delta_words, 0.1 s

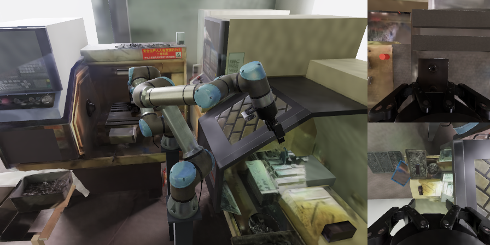R 372 472 779, 47 88 7, -11 -1 99, 88. L -477 957 2010, 0 100 -1, -99 0 -15, 65. Camera 1223, 0 47 88, 100 0 0

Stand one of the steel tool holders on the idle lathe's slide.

L left 1 down 2 away 1 tipaway 0 close 40
